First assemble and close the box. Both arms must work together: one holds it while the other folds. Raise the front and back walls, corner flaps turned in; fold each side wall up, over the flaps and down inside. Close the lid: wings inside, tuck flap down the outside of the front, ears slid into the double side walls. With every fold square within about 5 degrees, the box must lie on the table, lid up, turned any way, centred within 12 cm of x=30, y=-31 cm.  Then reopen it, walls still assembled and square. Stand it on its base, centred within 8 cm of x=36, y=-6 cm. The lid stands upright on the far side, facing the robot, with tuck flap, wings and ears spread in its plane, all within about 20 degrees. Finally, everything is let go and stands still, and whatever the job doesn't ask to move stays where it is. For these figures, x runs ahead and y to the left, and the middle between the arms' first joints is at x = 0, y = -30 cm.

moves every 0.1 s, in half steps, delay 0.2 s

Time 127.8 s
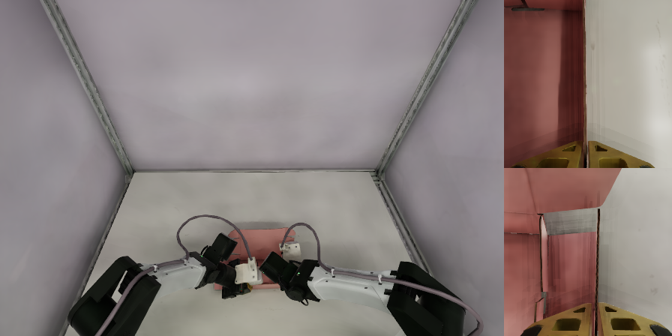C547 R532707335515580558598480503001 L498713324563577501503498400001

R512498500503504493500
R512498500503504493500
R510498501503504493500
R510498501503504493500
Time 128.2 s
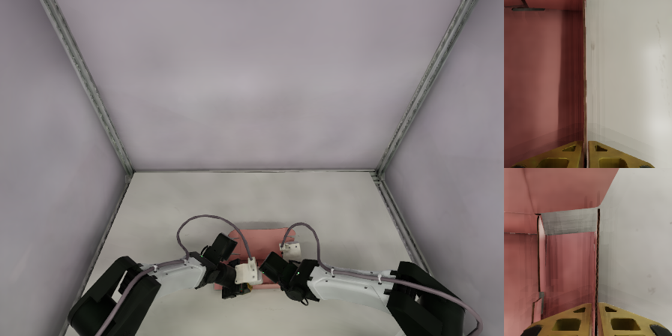C547 R532707335515580558598479503001 L498713324563577501503498400001

R510498501503504493500
R510498501504504495500
R510498501504504495500
R510498501502504496500
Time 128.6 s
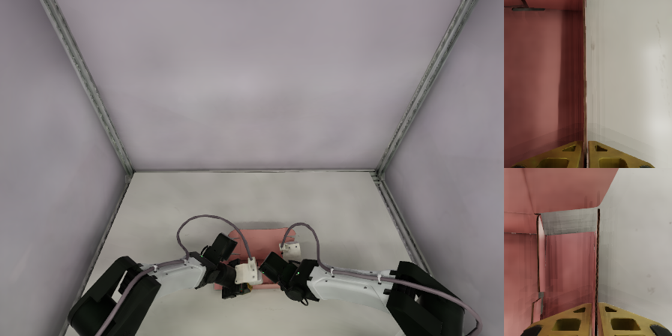C547 R532707335516580558598478503001 L498713324563577501503498400001

R510498501
R510498501
R510498501
R510498501
R510498501
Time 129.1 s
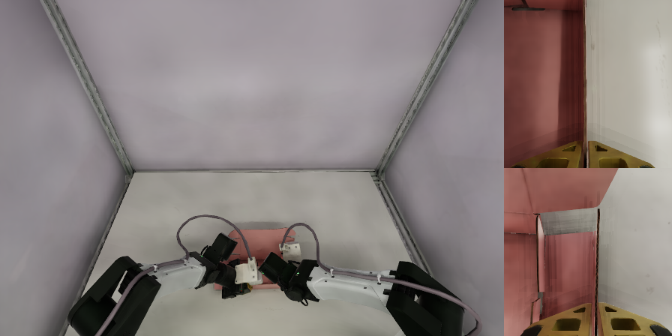C547 R532707335516580558598478503001 L498713324563577501503498400001

R508498502
R506498501
R506498501
R504498502
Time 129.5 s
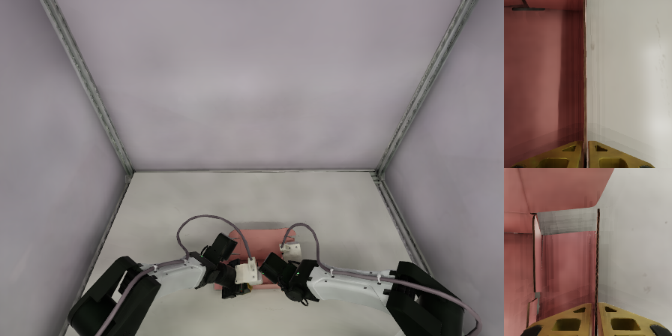C547 R533707335517580558597477502001 L498713324563577500503498400001

R504498502
R504498502
R504498502
R504498502
R504498502
R504498502
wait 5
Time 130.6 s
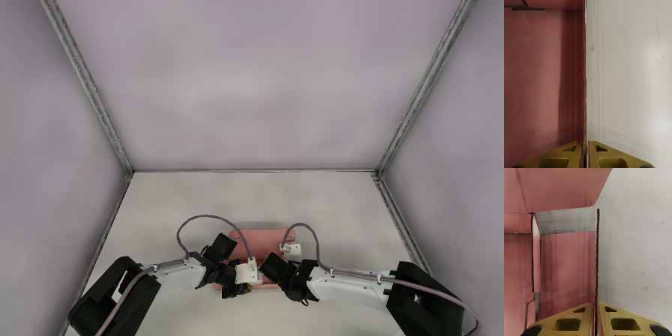C547 R533707335518580558597477502001 L498712324564577501503498400001

R500500500502500499514
R500500500500500500513
R500502500500500500510
R495506496
R494508494494496502500
